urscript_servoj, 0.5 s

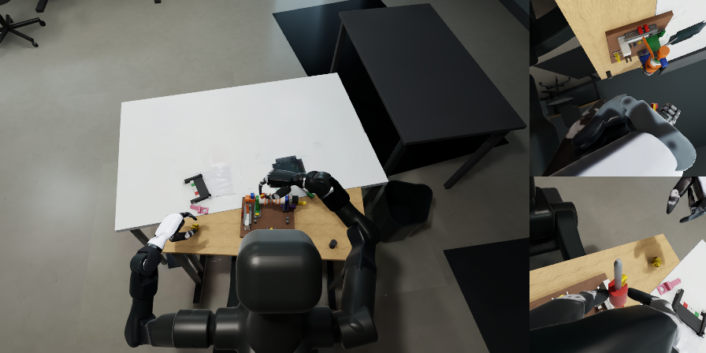R joints -65 -27 36 14 6 -11 43, 459 25 247, -44 57 -69, 48 80 36, 19, tips -22 108 163, -23 147 180, -27 98 112, -47 103 114, -64 103 107. L joints -6 43 23 -34 10 20 -46, 361 280 197, 12 -89 -44, 95 -4 32, 34, tips 47 107 158, 50 164 163, 42 111 103, 62 113 95, 77 117 89. Camera -90 27 1272, 52 -1 -85, -1 -100 0
servoj([-1.1268, -0.4756, 0.6351, 0.2516, 0.1076, -0.1905, 0.7578]) # right
rq_move(187) # right
set_thumb([-0.022, 0.108, 0.163]) # right
set_index([-0.023, 0.147, 0.180]) # right
set_middle([-0.027, 0.098, 0.112]) # right
set_ring([-0.047, 0.103, 0.114]) # right
set_little([-0.064, 0.103, 0.107]) # right
servoj([-0.1001, 0.7515, 0.4045, -0.5985, 0.1707, 0.3418, -0.7991]) # left
rq_move(137) # left
set_thumb([0.047, 0.107, 0.158]) # left
set_index([0.050, 0.164, 0.163]) # left
set_middle([0.042, 0.111, 0.103]) # left
set_ring([0.062, 0.113, 0.095]) # left
set_little([0.077, 0.117, 0.089]) # left

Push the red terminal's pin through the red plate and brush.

servoj([-1.1100, -0.4518, 0.5989, 0.2805, 0.0857, -0.1567, 0.7503]) # right
rq_move(255) # right
set_thumb([-0.022, 0.107, 0.163]) # right
set_index([-0.023, 0.148, 0.180]) # right
servoj([-0.2093, 0.5259, 0.3445, -0.5009, 0.1501, 0.3183, -0.7640]) # left
rq_move(118) # left
set_thumb([0.047, 0.108, 0.158]) # left
